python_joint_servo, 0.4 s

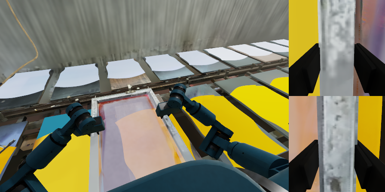R joints 139 -81 48 96 28 -112 -131, 519 -327 81, 31 -1 -95, -4 -100 0, 36. L joints -125 -102 148 -90 -9 109 -59, 538 110 83, 31 -2 -95, -5 -100 0, 36. Torso joints 188. Base. Head -20 40. Camera 54 -19 698, 72 -26 -64, -34 -94 0
right.servo_j([2.418, -1.406, 0.833, 1.684, 0.494, -1.960, -2.284])
right.gripper.move(0.036)
left.servo_j([-2.188, -1.788, 2.585, -1.578, -0.161, 1.901, -1.028])
left.gripper.move(0.036)
torso.move(0.188)
base.move(0.000, 0.000, 0.000)
head.move(-0.348, 0.696)

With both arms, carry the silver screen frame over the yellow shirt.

right.gripper.move(0.000)
left.gripper.move(0.000)
base.move(0.001, -0.019, 0.007)
